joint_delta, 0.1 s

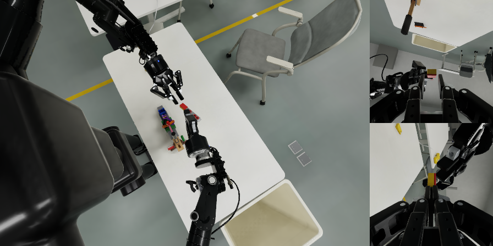R joints 44 -35 23 83 -34 31 5, 362 0 319, 22 93 -29, 13 27 95, 7. L joints -99 37 43 -92 78 27 -32, 356 63 326, 16 -87 -46, 94 28 -21, 27. Camera 280 -142 846, 11 21 -97, 89 -46 0

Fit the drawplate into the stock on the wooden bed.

R512507492500589484417493 L468506491447565434602499
